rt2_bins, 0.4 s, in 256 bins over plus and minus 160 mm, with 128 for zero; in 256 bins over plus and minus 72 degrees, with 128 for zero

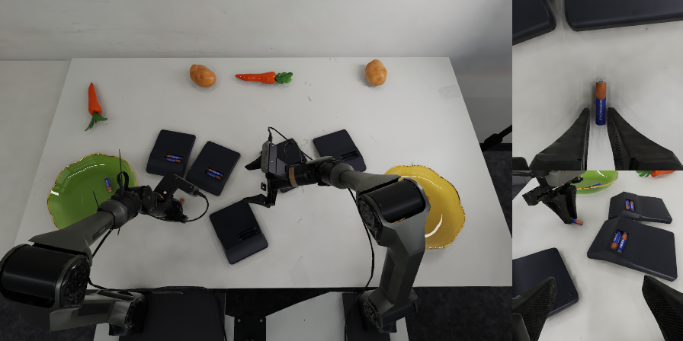R 319 10 60, 5 87 -50, 100 -7 -1, 94. L 260 226 13, 20 -12 -97, -52 -85 0, 17. Camera 5 -5 857, 41 -1 -91, -1 -100 0

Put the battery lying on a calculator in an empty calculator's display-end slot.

0 128 128 128 128 128 128 16 127 128 128 128 129 128 212
